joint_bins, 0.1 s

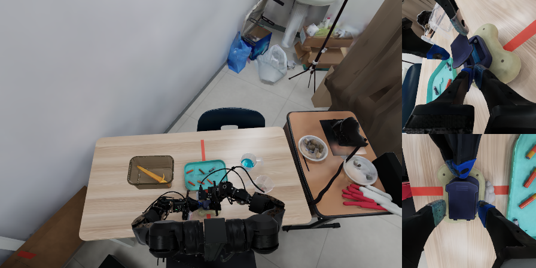R joints 34 30 -70 94 37 30 -60, 208 -10 80, -2 33 -94, 100 0 -2, 42. L joints -20 -33 65 51 37 7 -57, 205 31 54, 8 -94 -34, -64 21 -74, 0. Camera -109 45 1244, 53 -2 -85, -4 -100 0

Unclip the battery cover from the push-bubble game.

125 139 130 134 128 127 133 82 128 128 128 129 128 128 128 0
